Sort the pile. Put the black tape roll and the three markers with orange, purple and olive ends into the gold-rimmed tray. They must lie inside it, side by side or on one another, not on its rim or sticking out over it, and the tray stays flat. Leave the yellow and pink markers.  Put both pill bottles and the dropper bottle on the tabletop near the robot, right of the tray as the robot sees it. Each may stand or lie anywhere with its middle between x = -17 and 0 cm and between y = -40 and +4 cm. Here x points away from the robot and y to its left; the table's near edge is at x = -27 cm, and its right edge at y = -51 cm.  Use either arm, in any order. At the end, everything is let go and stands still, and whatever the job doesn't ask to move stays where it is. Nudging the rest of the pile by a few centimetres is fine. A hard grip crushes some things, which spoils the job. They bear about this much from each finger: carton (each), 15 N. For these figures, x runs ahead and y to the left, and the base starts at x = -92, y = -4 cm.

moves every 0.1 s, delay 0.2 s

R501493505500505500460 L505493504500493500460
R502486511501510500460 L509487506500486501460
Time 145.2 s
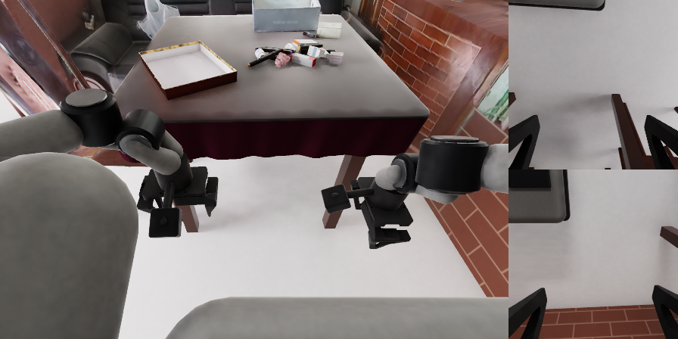C545 R559614321500600502497498600089e616527269 L468604321500600497400500494089e410539262

R503475519501514500468 L515477511500480501460
R503471522500515500488e493489511 L520472512500478501478e504486509
R504464530501518500500e490486515 L526467518501475500495e507490515
R506460537503519500500 L529461523502474501500
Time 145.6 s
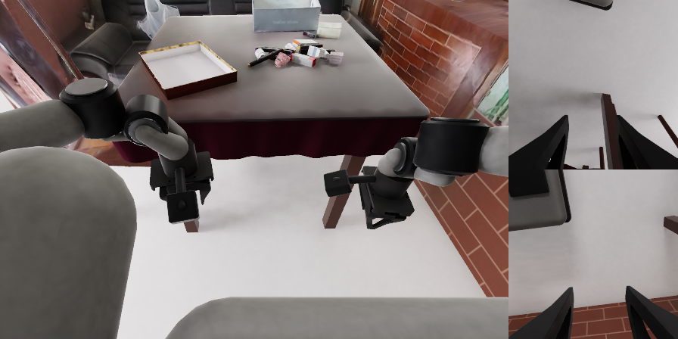C545 R560607325500600499515501599043e615526272 L473597326501600496405500468034e411538265

R505460542503520500500 L534462526502472501500
R505465538500522500500 L538469522500471500500e521497535
R504469540500522500500 L540473526501470500500e527479539
R503470543501522500500 L537469534503468501500
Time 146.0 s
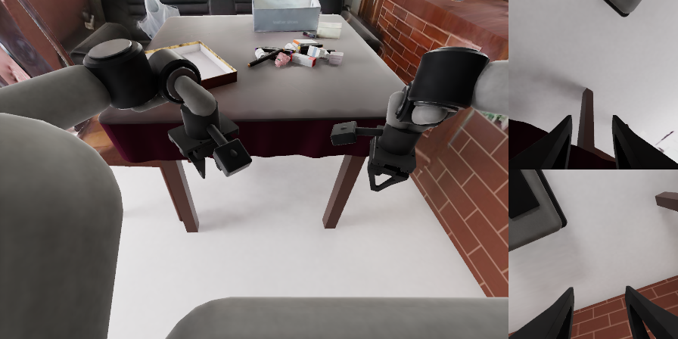C545 R564593339501600500544500590043e610522279 L485585334502600495426498432034e417536274

R505474545501523500500 L540470537505467501500
R504475547501523500500e464477526 L544478531502469501500e548472542
R505475549502522499500 L544483529501470501500e555472539
R504477549502520499500 L544481532502470501500
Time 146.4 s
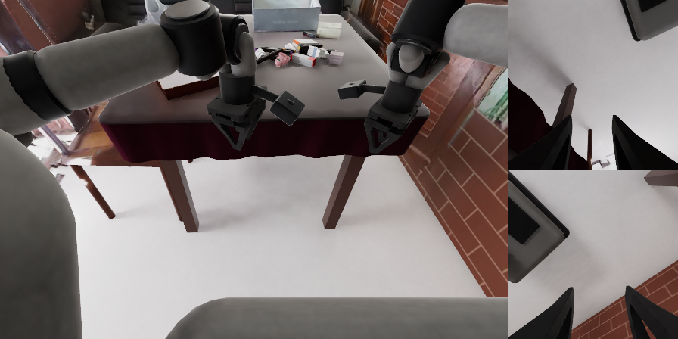C545 R568583359500600498574501567043e597518291 L500576349501600498473498404034e434527291

R502481544502519500500 L543484528502471501500
R501484539501519500500 L540489523501473501500
R499487532501517500500 L534491518500475500500
R498487528501515499500 L530492515500477500500
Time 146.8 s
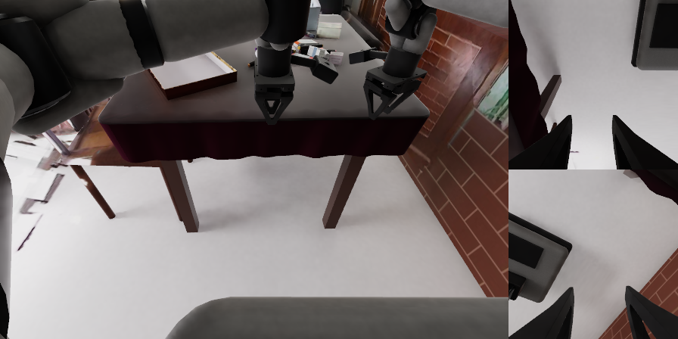C545 R572577374500600499590501544043e580513299 L512571361501600501511501401034e453520301

R494490522501512500500e418499515 L522495509499480500500
R494492517500511500500e448509515 L518497505499483500500
R489497507499506500500e479509509 L511498501499491500500
R493503503499503501500 L505501498e509494499
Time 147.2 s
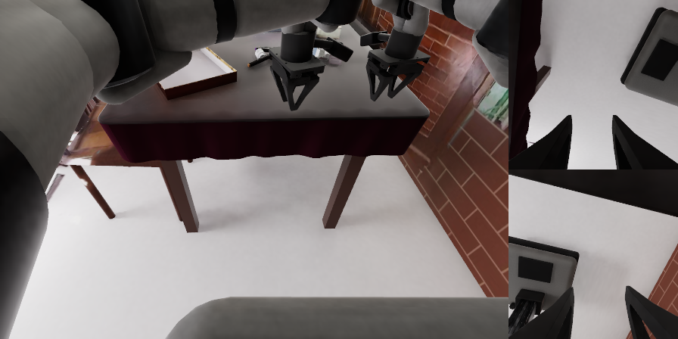C545 R574572382501600501596499527043e559513305 L520568366500600502540502409034e469515305

R498508500 L503502497
R500503500 L499501501
hold
hold
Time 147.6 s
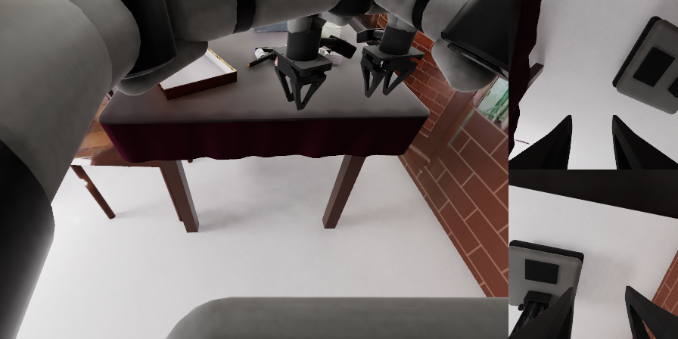C545 R572573383500600499597500524043e555515307 L522568365501600500543500410034e473514305

hold
B505500501
B510501500
B515501500
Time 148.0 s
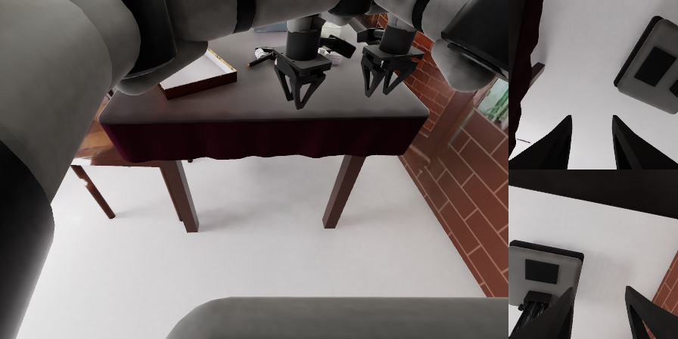C545 R572573383500600499597500524043e555515308 L522568366501600501543500410034e473514306

B518501500
B519502500
B520502500
B520502500
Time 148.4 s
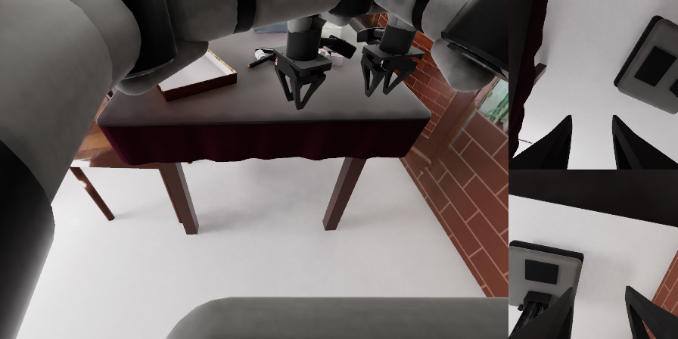C546 R570575384500600500597500523043e553517308 L520570367501600501542500409034e471516306

B520502500
B520502500
B519502500
B519502500
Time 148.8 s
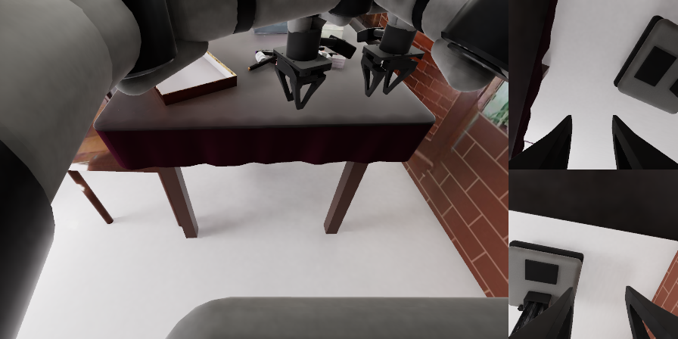C545 R571574386500600500597500523043e553516310 L521569368501600501542500409034e471515308

B519502500
B519502500
B519502500
B520502500
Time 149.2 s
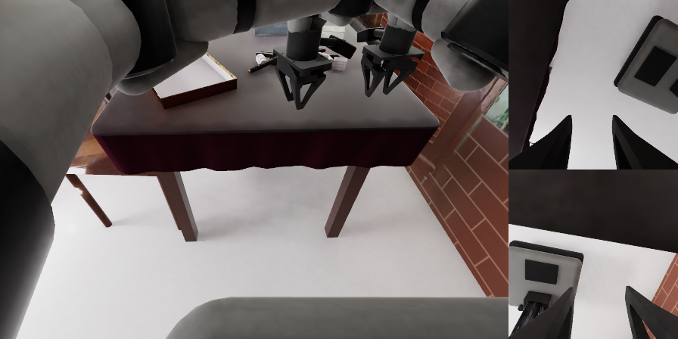C546 R572571383500600500597500523043e555513307 L522567366501600501542500409034e473512306

B520502500
B520502500
B520502500
B519502500
